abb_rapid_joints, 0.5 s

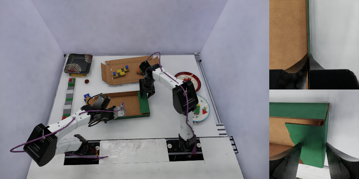R joints 28 118 95 -61 -10 28, 318 -83 71, 2 19 -98, 1 -98 -19, 46. L joints -38 68 32 -24 25 44, 175 113 45, 12 -61 -78, -99 -8 -9, 3. Camera -158 4 953, 51 -2 -86, -3 -100 1
T_ROB_R: MoveAbsJ [28.5,117.5,94.6,-60.8,-9.5,28.4], vmax, fine, tool0;
T_ROB_R: g_MoveTo 46.2;
T_ROB_L: MoveAbsJ [-37.6,68.5,32.5,-23.6,24.7,43.8], vmax, fine, tool0;
T_ROB_L: g_MoveTo 2.5;

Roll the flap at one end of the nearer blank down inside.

T_ROB_R: MoveAbsJ [25.4,118.7,89.6,-53.8,-17.1,24.2], vmax, fine, tool0;
T_ROB_R: g_MoveTo 92.4;
T_ROB_L: MoveAbsJ [-36.6,70.5,33.9,-25.3,27.8,46.7], vmax, fine, tool0;
T_ROB_L: g_MoveTo 0.0;
